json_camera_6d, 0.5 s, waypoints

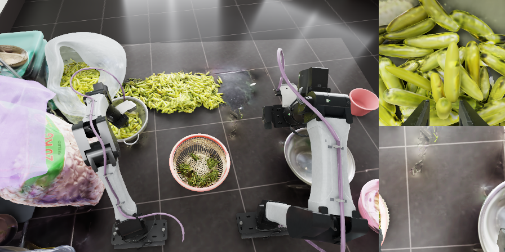R 291 -25 688, -2 7 100, 100 -8 2, 90. L -306 -11 991, 18 36 91, 76 53 -36, 23. Camera 892, -2 -52 -86
{"right": {"position": [0.291, -0.025, 0.688], "rotation": [-0.082, -0.994, 0.066, 0.996, -0.081, 0.025], "gripper": 0.090}, "left": {"position": [-0.306, -0.011, 0.991], "rotation": [0.618, -0.765, 0.180, 0.765, 0.533, -0.363], "gripper": 0.023}}

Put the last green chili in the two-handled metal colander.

{"right": {"position": [0.291, -0.025, 0.688], "rotation": [-0.083, -0.994, 0.066, 0.996, -0.081, 0.025], "gripper": 0.090}, "left": {"position": [-0.304, -0.048, 0.907], "rotation": [0.620, -0.764, 0.178, 0.763, 0.535, -0.363], "gripper": 0.024}}
